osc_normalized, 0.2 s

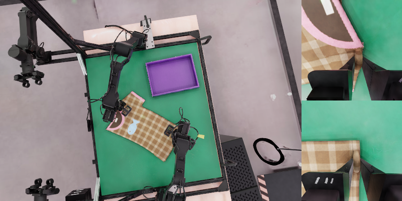R 148 -142 18, 13 12 -98, 76 -65 2, 12. L -182 98 18, 1 4 -100, -68 73 2, 13. Camera 5 -56 1214, 0 12 -99, 99 -15 -1

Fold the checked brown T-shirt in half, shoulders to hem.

[0.004, -0.004, 0.033, 0.011, 0.009, -0.008, 1.00, 0.007, 0.004, 0.030, 0.001, 0.000, -0.006, 1.00]
